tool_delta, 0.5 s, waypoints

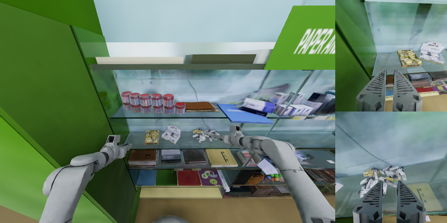R 417 582 581, -14 62 78, 97 24 -1, 53. L -280 540 461, 8 59 81, 100 0 -10, 25. Base. Camera 638, 0 50 87, 100 0 0

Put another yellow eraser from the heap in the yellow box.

R498499506484500502501 L500500500500500500501 B500500500
